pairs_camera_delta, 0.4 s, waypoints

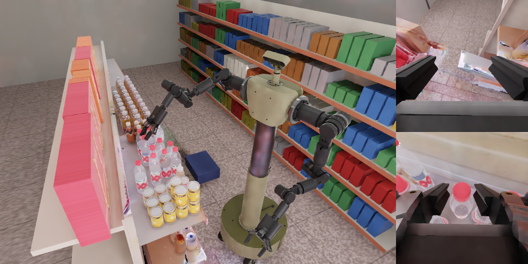R -326 26 1511, -55 84 0, -65 -43 62, 41. L 280 615 1301, -59 81 2, -63 -47 62, 78. Base. Camera 1096, 0 -83 -56

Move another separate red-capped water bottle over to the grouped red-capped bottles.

R: position x=-2 y=+6 z=+2 rotation rx=+0.0 ry=+0.0 rz=+0.0 grip=-29 | L: position x=+0 y=+0 z=+0 rotation rx=+0.0 ry=-0.1 rz=+0.1 | base forward=+0 left=+0 turn_left=+0.0
